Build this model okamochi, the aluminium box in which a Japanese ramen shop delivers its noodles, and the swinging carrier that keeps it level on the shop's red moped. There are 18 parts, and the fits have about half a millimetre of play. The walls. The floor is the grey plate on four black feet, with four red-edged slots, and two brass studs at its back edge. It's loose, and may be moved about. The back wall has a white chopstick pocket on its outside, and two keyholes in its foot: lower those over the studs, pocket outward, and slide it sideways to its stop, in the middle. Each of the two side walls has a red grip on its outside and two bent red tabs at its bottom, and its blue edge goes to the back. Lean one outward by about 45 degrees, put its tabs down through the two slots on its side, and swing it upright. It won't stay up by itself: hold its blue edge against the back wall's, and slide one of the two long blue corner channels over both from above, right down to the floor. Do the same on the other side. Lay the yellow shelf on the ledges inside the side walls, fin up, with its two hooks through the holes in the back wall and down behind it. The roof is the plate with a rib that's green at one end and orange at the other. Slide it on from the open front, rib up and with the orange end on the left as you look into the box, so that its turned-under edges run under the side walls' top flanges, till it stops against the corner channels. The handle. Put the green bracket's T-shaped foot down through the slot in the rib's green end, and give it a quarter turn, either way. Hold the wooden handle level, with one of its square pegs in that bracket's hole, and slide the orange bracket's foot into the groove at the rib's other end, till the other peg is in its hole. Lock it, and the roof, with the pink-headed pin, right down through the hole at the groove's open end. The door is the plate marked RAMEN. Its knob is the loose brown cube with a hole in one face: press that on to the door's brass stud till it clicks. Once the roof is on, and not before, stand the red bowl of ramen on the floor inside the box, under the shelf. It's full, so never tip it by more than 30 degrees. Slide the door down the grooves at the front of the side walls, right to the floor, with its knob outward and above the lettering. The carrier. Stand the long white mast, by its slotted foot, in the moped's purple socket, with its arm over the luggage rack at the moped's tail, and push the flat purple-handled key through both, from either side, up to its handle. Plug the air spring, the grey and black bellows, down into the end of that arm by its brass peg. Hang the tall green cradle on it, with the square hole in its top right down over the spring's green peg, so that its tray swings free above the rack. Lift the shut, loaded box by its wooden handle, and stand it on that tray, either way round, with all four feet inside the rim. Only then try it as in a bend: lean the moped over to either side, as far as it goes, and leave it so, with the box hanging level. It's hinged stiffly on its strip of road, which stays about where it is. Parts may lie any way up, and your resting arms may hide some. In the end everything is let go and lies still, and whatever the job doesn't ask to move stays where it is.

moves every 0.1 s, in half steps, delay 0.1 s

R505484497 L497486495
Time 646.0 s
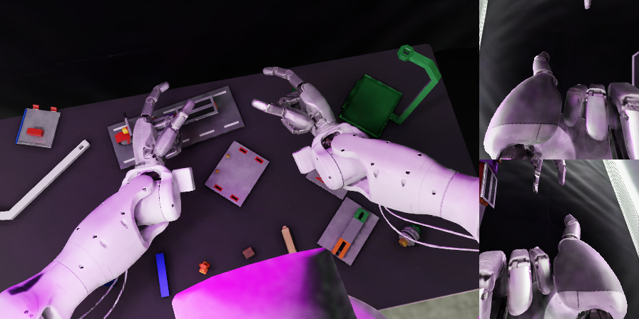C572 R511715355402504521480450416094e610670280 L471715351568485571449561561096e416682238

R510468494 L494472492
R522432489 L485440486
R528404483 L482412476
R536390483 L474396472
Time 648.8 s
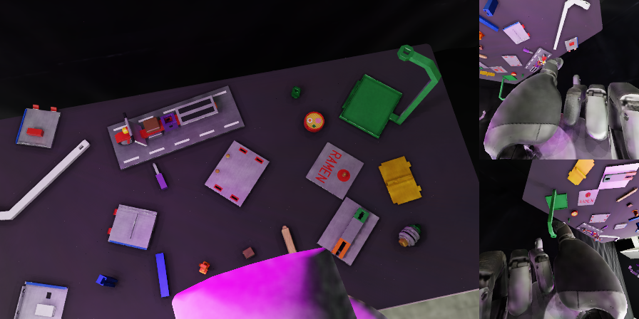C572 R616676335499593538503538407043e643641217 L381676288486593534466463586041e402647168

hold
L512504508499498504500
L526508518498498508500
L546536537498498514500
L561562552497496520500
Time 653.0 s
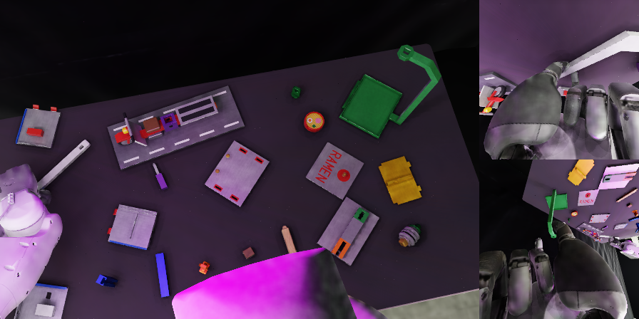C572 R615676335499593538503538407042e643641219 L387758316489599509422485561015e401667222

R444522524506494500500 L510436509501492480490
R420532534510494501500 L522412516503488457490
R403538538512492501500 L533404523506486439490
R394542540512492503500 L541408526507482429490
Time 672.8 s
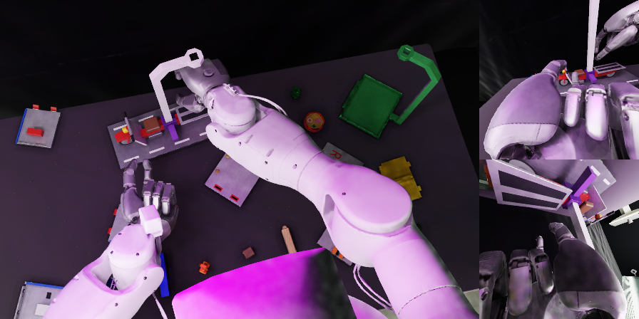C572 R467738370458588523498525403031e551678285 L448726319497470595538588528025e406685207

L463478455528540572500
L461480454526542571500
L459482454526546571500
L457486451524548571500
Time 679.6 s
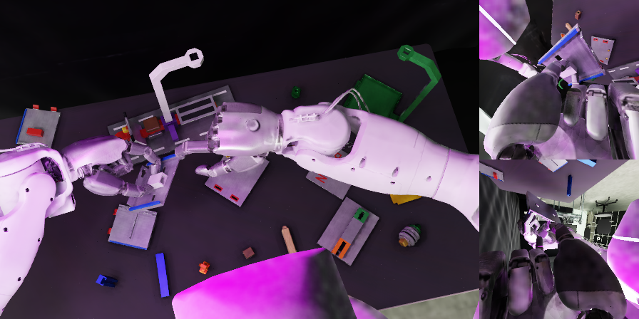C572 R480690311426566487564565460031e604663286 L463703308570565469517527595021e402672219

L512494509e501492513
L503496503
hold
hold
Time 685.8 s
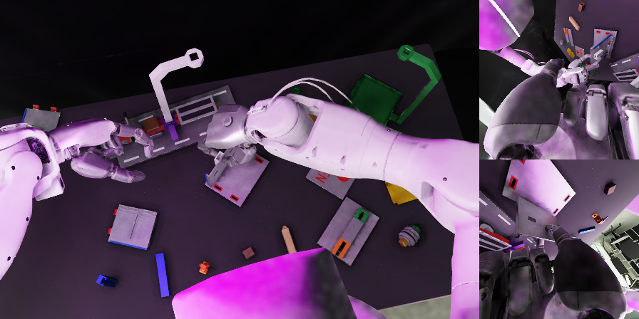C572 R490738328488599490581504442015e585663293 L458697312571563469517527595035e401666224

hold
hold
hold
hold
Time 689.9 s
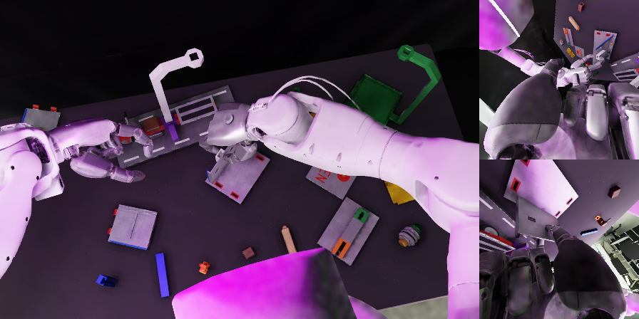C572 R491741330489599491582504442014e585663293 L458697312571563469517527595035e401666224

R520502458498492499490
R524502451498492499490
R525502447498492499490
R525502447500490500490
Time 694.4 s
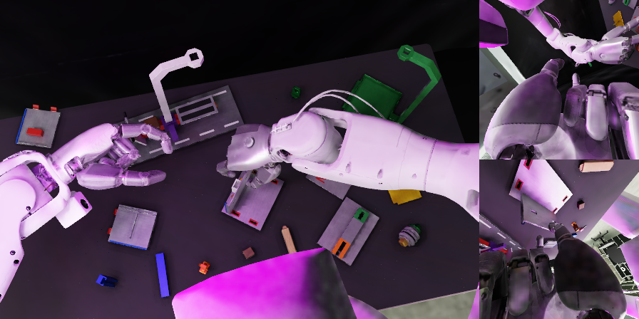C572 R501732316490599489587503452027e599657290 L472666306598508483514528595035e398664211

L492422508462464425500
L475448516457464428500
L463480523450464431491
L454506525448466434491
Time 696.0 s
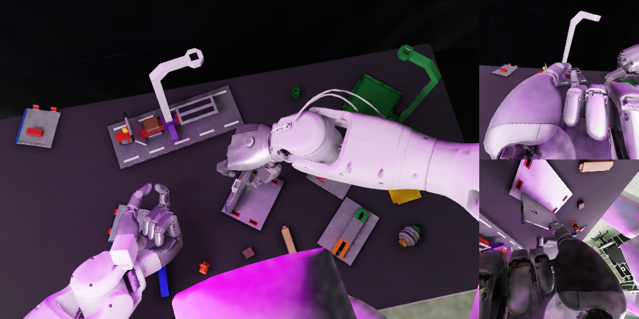C572 R501732316490599489587503452027e599656290 L464723304501495600589545501000e400673199

L565604458450500432500e514534516
L574600456449500428500e518540517
L576586463452498425500
L580576466453498421500
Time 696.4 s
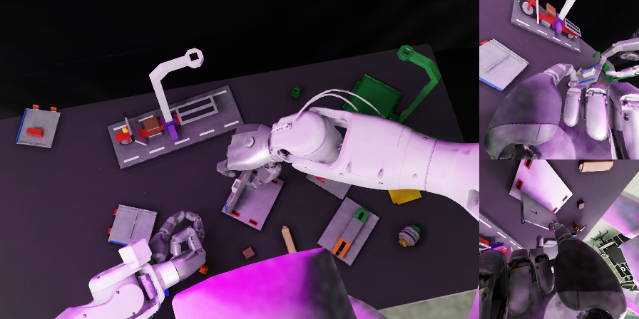C572 R501732316490599489587503452027e599656290 L477742296506527596600497494000e404681202

L570562478456496424500
L561552490462496427500
L543540510474496449500
L528532526485496471500
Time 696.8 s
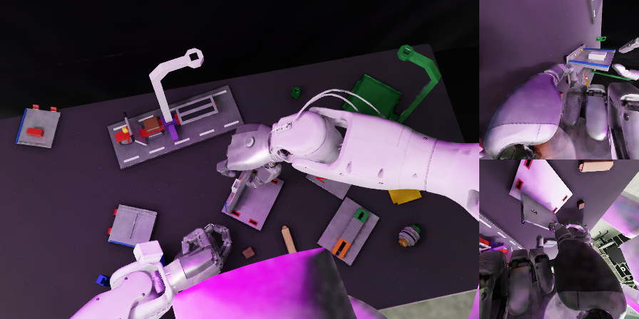C572 R501732316490599489587503452027e599656290 L490754293522546586586450505000e411692205

L519522530495498486500e537540508
L512514526e531534500
L507508512
L503502503
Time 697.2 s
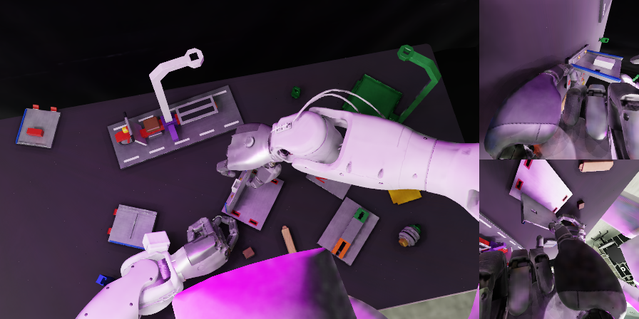C572 R501732316490599489587503452027e599656290 L492757299524546585583445507000e416698207

hold
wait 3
L506498510
L509498519
L509498521
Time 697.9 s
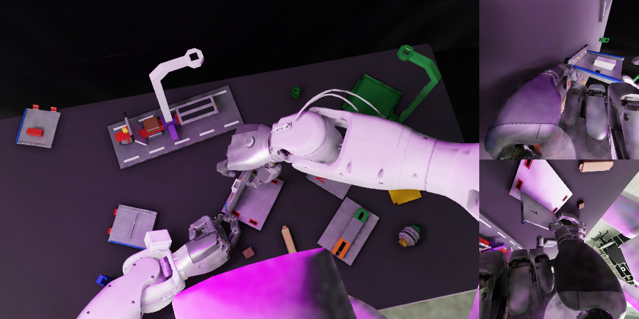C572 R501732316490599489587503452027e599656290 L493757300524546585583445507000e417699208

L509498519
L506498510e516514494
Le511512489
hold
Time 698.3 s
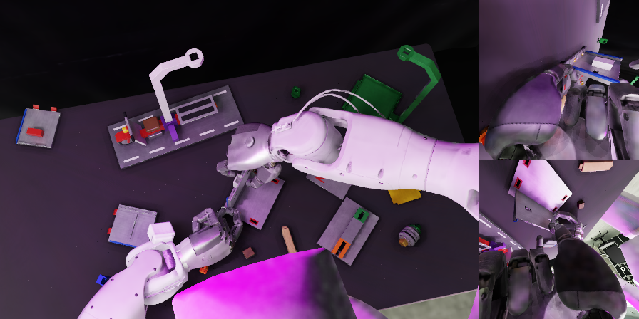C572 R501732316490599489587503452027e599656290 L494757303524546585583445507000e419700209

hold
hold
hold
hold
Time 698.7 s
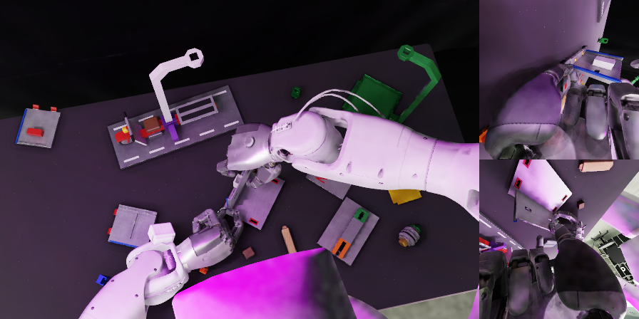C572 R501732316490599489587503452027e599656290 L494756303524546585583445507000e419700208

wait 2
L495498488
L492494475
L483476462503502505500
L477458454507506512500
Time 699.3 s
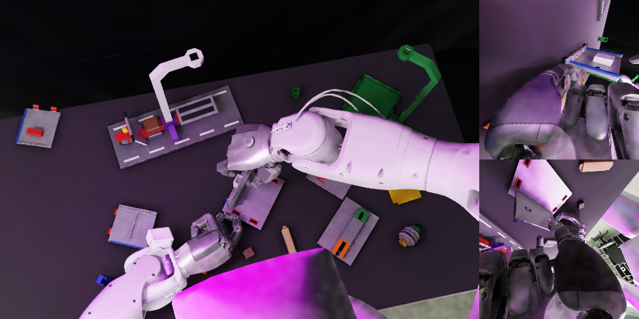C572 R501732316490599489587503452027e599656290 L493754298524545586583445505000e416698205

L465450482522518539500e461460475
L458446511537528562500e464458496
L450454524541534569500
L443466528542536574500
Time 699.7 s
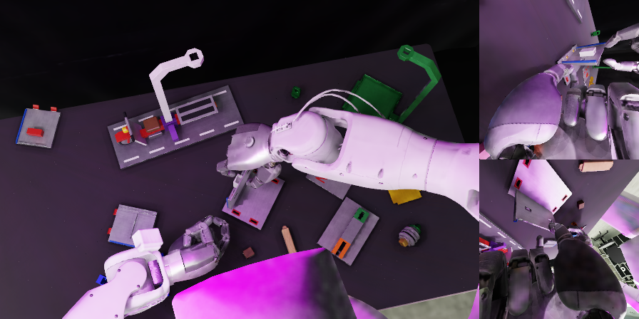C572 R501732316490599489587503452027e599656290 L485744297525534590596484479000e409689203

L434478530540538573514
L428484530538538573507
L418490534534538573509
L413496537532540573507
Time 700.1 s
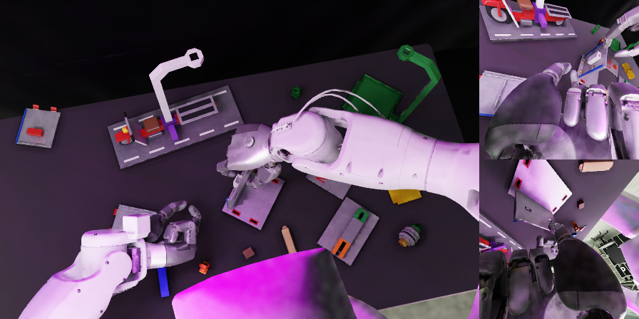C572 R501732316490599489587503452027e599656290 L469740304536525590578545456007e403681207

L406502541531540575513
L402506542529540576511
L393508543525540575515e486454536
L388510544523540577510e488452538
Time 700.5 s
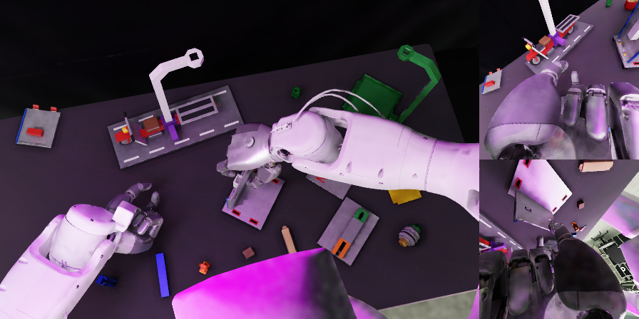C572 R501732316490599489587503452027e599656290 L448742313548531582524586454024e401673212

L383508549520540578514
L383512549516540577511
L385512550514540576514
L385512548513538576510
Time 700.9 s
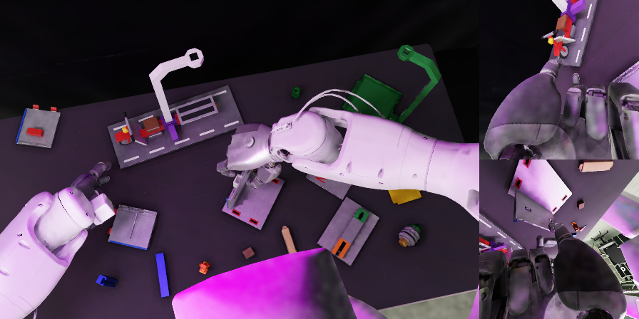C572 R501732316490599489587503452027e599656290 L422745323548549573458586469041e400666221

L385510550511536575506
L385510550508536577500e516478556
L389510551503534580500e524482563
L389508551503534582500
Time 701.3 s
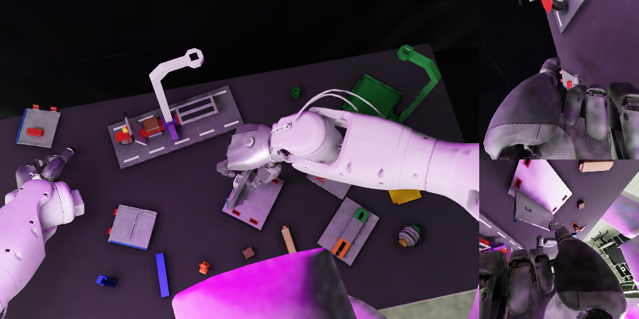C572 R501732316490599489587503452027e599656290 L396747334530570565412547491046e404664231

L412512542502530569500
L429516532499522556500
L457516521498514537500
L476514512498508522500
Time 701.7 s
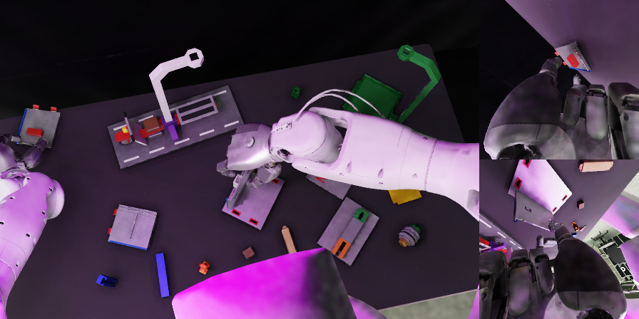C572 R501732316490599489587503452027e599656290 L380750341510578561401506508046e410667240

L488508505499504510500
hold
hold
hold
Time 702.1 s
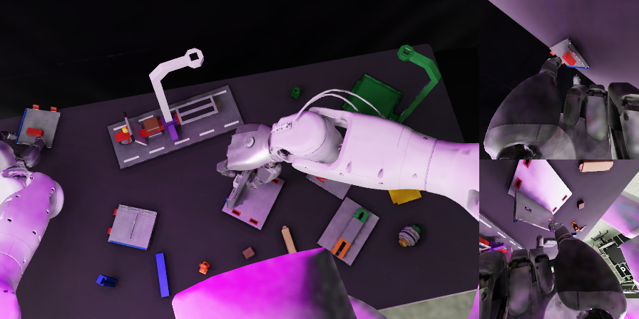C572 R501732316490599489587503452027e599656290 L379751342507579561400502509046e413670242

L500510508
L500518516499502502500
L506528524
L507536529
L509530521
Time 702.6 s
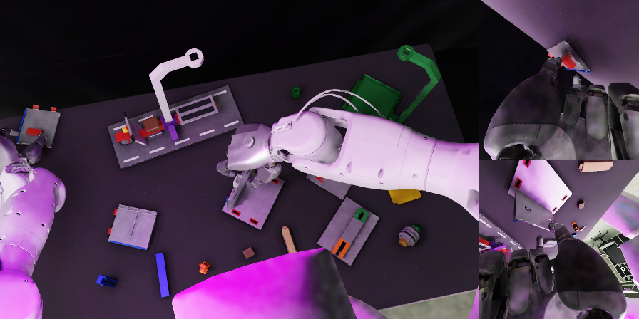C572 R501732316490599489587503452027e599656290 L378756346507579561401501510046e419675246

L507520512
L502508509500500500490
L504502509500500500490
L501500504500500500484
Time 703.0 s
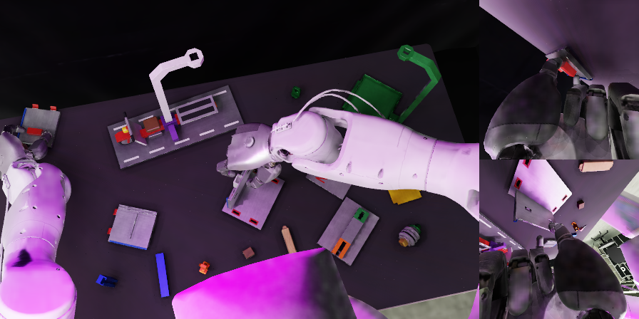C572 R501732316490599489587503452027e599656290 L379758349507579561401501510038e426681249

L501500502500500500490
L502502501500500500487
L500502500500500500487
L500502500500500500487
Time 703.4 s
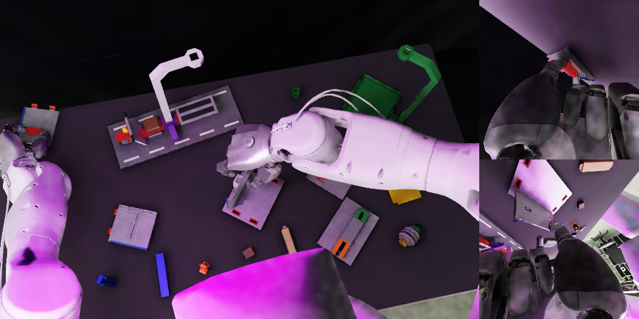C572 R501732316490599489587503452027e599656290 L379758349507579561401500510032e428681250

hold
hold
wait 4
L501488498
L500474500
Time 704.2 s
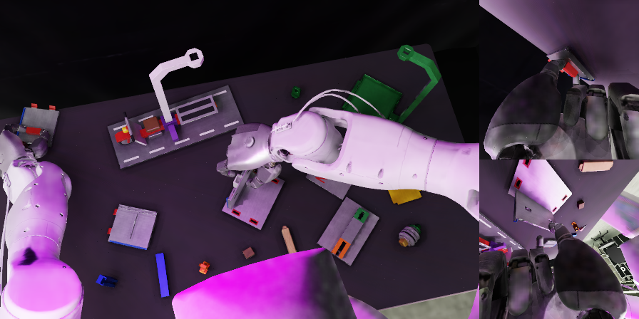C572 R501732316490599489587503452027e599656290 L380758349507579561401501511032e424679248

L506464479500506500490
L518464457502514501490
L521476429502522501490
L535488416502530501490
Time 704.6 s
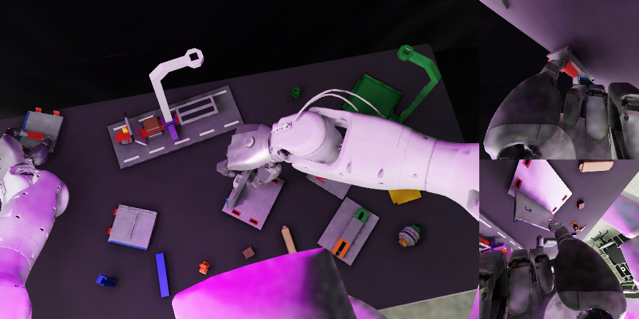C572 R501732316490599489587503452027e599656290 L385752340515579559402502522032e411669239

L537492411502532501490
L536492412504530501490
L536492414504530501490
L537492417501530502490
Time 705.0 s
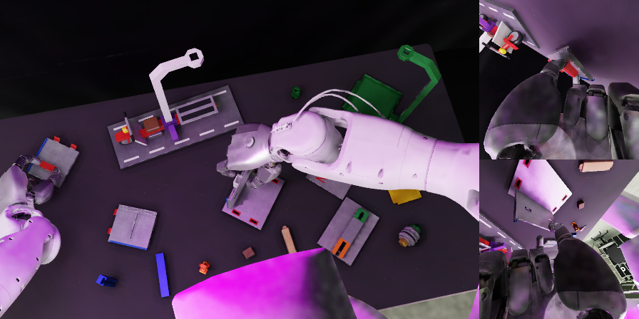C572 R501732316490599489587503452027e599656290 L395751321528578555411501545032e401662225

L527504439501520502490
L514514462502512501490
L507520483500506500490
L499522496
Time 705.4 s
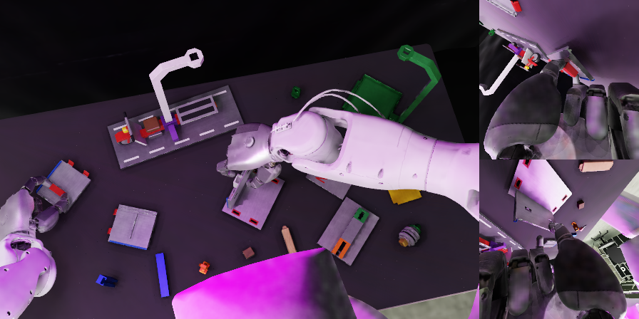C572 R501732316490599489587503452027e599656290 L399754312534578552416501554032e398660218

L499510502
hold
L497498503
L499498504
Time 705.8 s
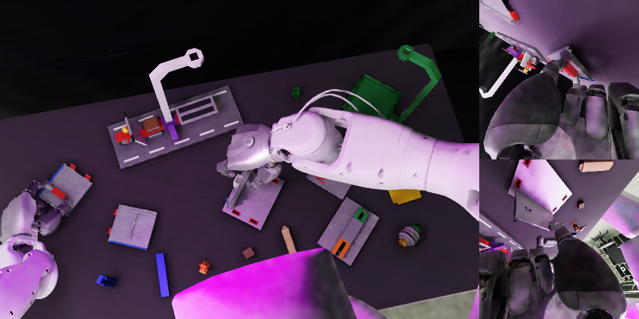C572 R501732316490599489587503452027e599656290 L399756311534579552416501554032e399661219

L499496504
hold
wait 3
L498506499
L498512499
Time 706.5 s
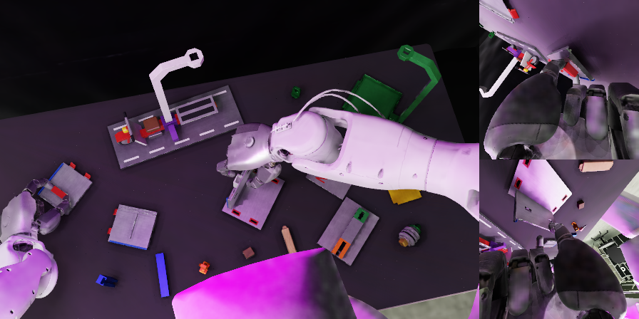C572 R501732316490599489587503452027e599656290 L399756312534578552416500554032e399662219

L500514500501500498490
L500510500
L502506501
hold
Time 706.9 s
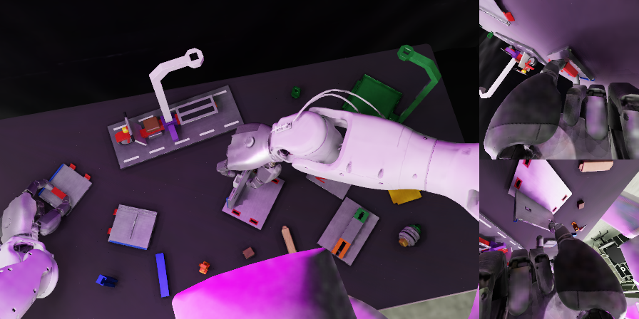C572 R501732316490599489587503452027e599656290 L398758312534578552416500554032e399663220

hold
hold
hold
L501500498500502500514
hold
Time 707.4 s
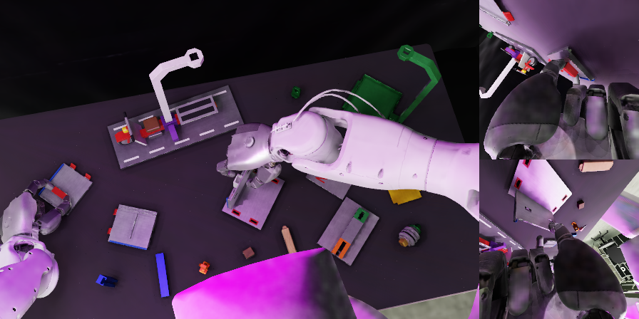C572 R501732316490599489587503452027e599656290 L399758312534578552416501554032e399663220

L500500500500500500496
L500500500500500500490
hold
hold
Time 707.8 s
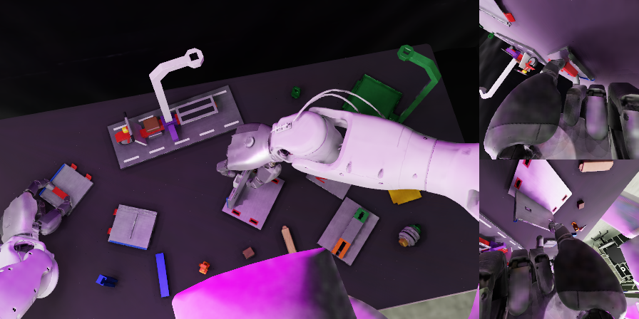C572 R501732316490599489587503452027e599656290 L399758312535578552416501554033e399663220

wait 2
L499502498500500500515
L497502495500500500515
L497502495500500500508
hold
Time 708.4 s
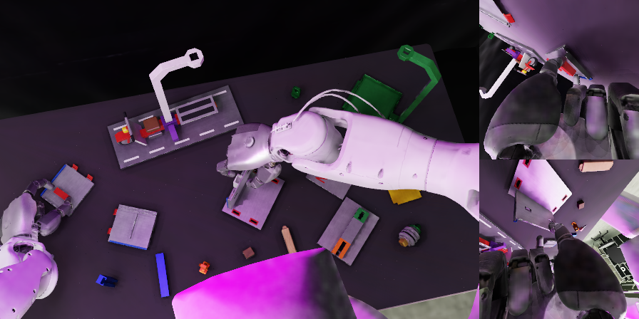C572 R501732316490599489587503452027e599656290 L398758311534578552416500555043e399663220

hold
hold
L496490493
L492480485
L486462482498510508500
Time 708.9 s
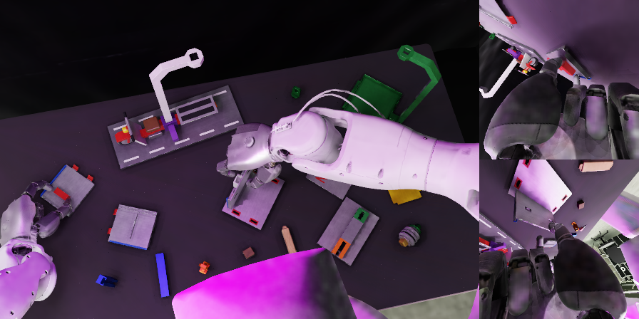C572 R501732316490599489587503452027e599656290 L398756310535578552416501555043e398661217

L485452479496520514500
L491456494494546531500
L504466507489568547500
L508474515488576553491
